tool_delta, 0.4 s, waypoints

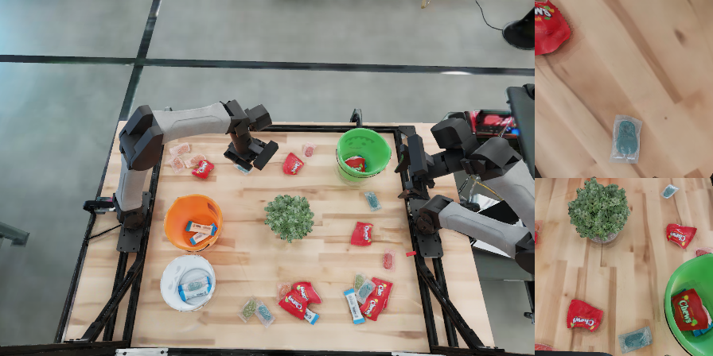R 361 837 363, -67 74 3, 4 -1 100, 74. L -99 971 523, 13 99 -7, -58 2 -81, 52. Camera 1045, -1 91 41, 100 1 0

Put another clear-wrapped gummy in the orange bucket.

R500500500 L503506519496498498501
